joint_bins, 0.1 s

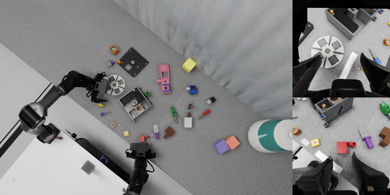R joints 18 68 -33 27 26 -34, 259 -164 32, 52 36 -77, 58 -81 1, 45. L joints -4 98 -75 -32 58 71, 368 161 63, 26 -46 -85, -90 -43 -4, 98. Camera 274 -165 1503, 13 9 -99, 61 -79 1

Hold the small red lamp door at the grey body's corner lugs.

128 128 128 128 128 129 114 128 128 128 128 128 128 255
